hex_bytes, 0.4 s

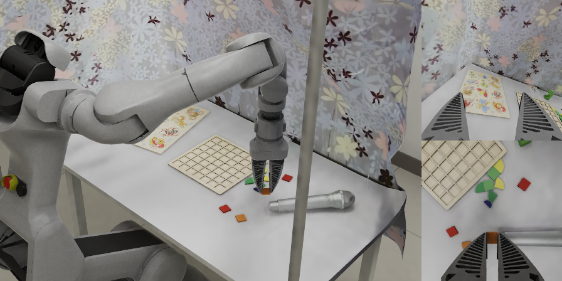R 154 1167 1472, -1 100 -1, 100 1 5, 22. L -314 1064 1728, 62 36 70, 78 -31 -54, 119. Camera 1235, 0 57 82, 100 0 0

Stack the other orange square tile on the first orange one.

64F5B88057FD8046A5E0A800800800800800800021
